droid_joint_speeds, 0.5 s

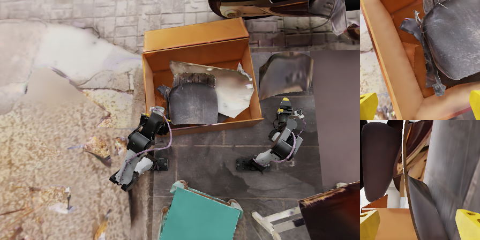R joints -37 106 22 74 -28 75, 362 -487 98, 98 -15 -15, -17 -16 -97, 74. L joints -33 70 101 -88 -16 -11, 223 219 348, 60 -5 -80, -26 -96 -13, 89. Camera 13 11 1443, 18 8 -98, 1 -100 -8

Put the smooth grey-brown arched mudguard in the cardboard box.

[-0.01, 0.02, 0.00, 0.02, -0.01, 0.00, 0.21, 0.00, 0.00, 0.00, 0.00, 0.00, 0.00, 0.05]
